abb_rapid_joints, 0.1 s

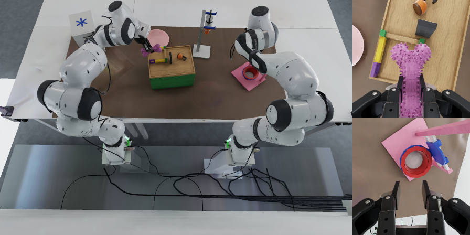R joints 7 -24 -3 -133 -17 111 8, 444 -432 255, 6 -25 -97, 6 -97 25, 36. L joints -15 -17 -9 -126 -23 122 60, 475 167 270, 11 -34 -93, -94 -34 2, 24. Camera -310 20 1193, 36 -1 -93, 1 -100 1
T_ROB_R: MoveAbsJ [7.4,-24.3,-2.9,-132.5,-17.3,111.0,8.2], vmax, fine, tool0;
T_ROB_R: g_MoveTo 35.7;
T_ROB_L: MoveAbsJ [-14.9,-16.5,-9.2,-126.2,-23.2,122.2,59.7], vmax, fine, tool0;
T_ROB_L: g_MoveTo 24.3;

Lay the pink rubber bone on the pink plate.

T_ROB_R: MoveAbsJ [11.4,-24.1,-2.6,-128.9,-13.1,107.6,-0.7], vmax, fine, tool0;
T_ROB_R: g_MoveTo 36.0;
T_ROB_L: MoveAbsJ [-13.4,-7.4,-10.4,-118.1,-19.0,125.5,50.7], vmax, fine, tool0;
T_ROB_L: g_MoveTo 0.0;
